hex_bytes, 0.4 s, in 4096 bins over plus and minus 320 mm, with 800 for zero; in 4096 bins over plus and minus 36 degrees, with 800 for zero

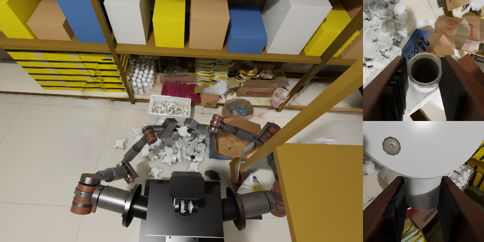R 65 1202 608, -48 74 47, -73 -64 24, 23. L -13 1196 581, 61 70 38, 51 -71 49, 24. Camera 1607, 2 88 47, 100 -2 0

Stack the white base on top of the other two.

8008008008067F980B6A2800800800800800800FFF
